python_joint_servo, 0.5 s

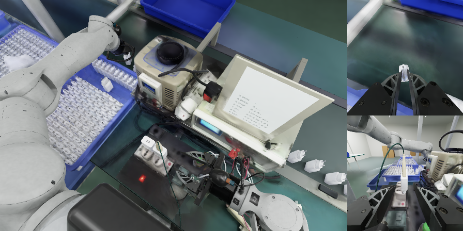R joints -105 -44 80 -135 27 20 57, 217 26 231, 0 97 -26, 100 0 0, 50. L joints 42 -31 -39 -57 -92 49 22, 552 540 75, 46 18 -87, 37 -93 0, 14. Camera 120 -14 763, 36 23 -91, 54 -84 0
right.servo_j([-1.826, -0.767, 1.390, -2.357, 0.469, 0.348, 0.998])
right.gripper.move(0.050)
left.servo_j([0.728, -0.538, -0.680, -1.003, -1.612, 0.847, 0.387])
left.gripper.move(0.014)

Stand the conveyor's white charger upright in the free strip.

left.servo_j([0.637, -0.485, -0.594, -1.053, -1.713, 0.870, 0.443])
left.gripper.move(0.000)
